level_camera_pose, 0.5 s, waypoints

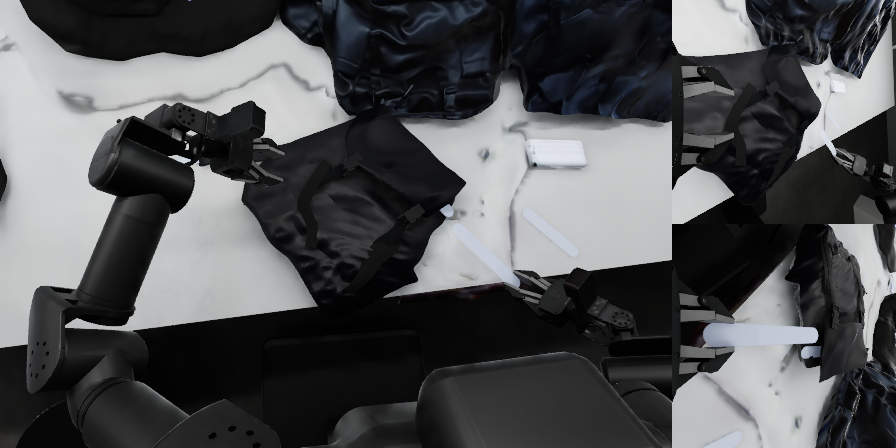R 481 860 89, -51 71 48, 68 0 73, 29. L -43 730 287, 71 70 -1, -1 0 -100, 46. Camera 955, 10 97 24, 100 -10 0
R620715272449571548568500573029 L489683322571570499499500400046

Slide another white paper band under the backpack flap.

R620721272449571548568500573022 L489683322571571498498500400047
